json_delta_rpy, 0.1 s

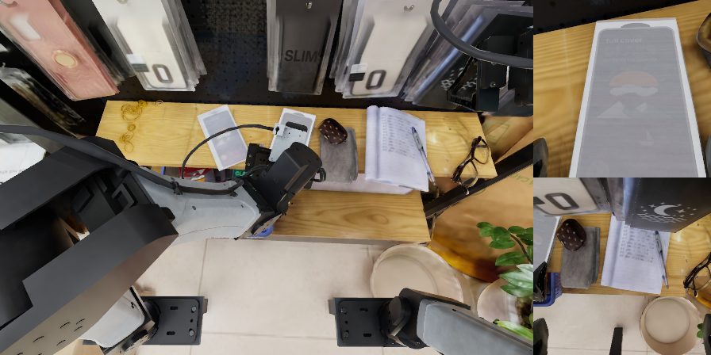R 273 -272 753, 46 2 -89, 2 -100 -1, 98. L 335 -32 481, 80 -15 -58, -24 -97 -7, 98. Camera 53 3 1000, 40 1 -92, 1 -100 0

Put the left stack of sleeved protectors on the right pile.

{"left": {"position": {"x": 1.7, "y": 13.6, "z": 0.4}, "rotation": {"roll": -0.1, "pitch": -0.3, "yaw": 3.9}, "grip": 1.00}}
